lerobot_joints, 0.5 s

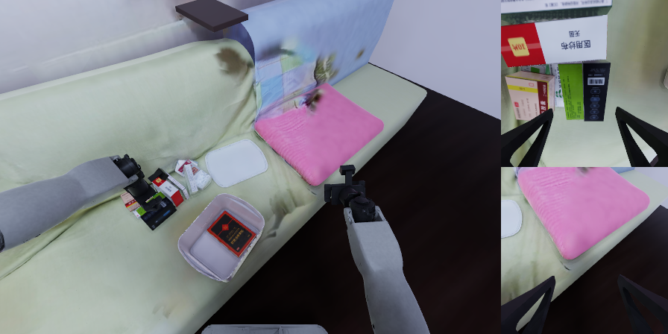R joints 5 -8 1 97 -1 -39 -1, 605 -276 169, 80 -7 -60, 1 -99 13, 89. L joints 58 60 -92 -76 41 51 32, 560 440 123, 1 -1 -100, -67 -74 0, 89. Torso joints -455. Base. Camera 160 60 886, 59 0 -80, 0 -100 1
{"right_j1.pos": 4.9, "right_j2.pos": -7.9, "right_j3.pos": 0.7, "right_j4.pos": 97.4, "right_j5.pos": -0.7, "right_j6.pos": -39.4, "right_j7.pos": -0.7, "right_grip.pos": 99, "left_j1.pos": 58.1, "left_j2.pos": 59.7, "left_j3.pos": -91.6, "left_j4.pos": -75.5, "left_j5.pos": 41.4, "left_j6.pos": 50.6, "left_j7.pos": 32.1, "left_grip.pos": 99, "t1.pos": -454.6, "forward.pos": 0.0, "left.pos": 0.0, "turn_left.pos": 0.0}

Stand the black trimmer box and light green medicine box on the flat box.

{"right_j1.pos": 4.9, "right_j2.pos": -7.9, "right_j3.pos": 0.7, "right_j4.pos": 97.4, "right_j5.pos": -0.7, "right_j6.pos": -39.4, "right_j7.pos": -0.7, "right_grip.pos": 99, "left_j1.pos": 55.7, "left_j2.pos": 56.1, "left_j3.pos": -91.4, "left_j4.pos": -70.6, "left_j5.pos": 42.4, "left_j6.pos": 49.1, "left_j7.pos": 30.5, "left_grip.pos": 99, "t1.pos": -454.6, "forward.pos": -0.1, "left.pos": 0.0, "turn_left.pos": 0.0}
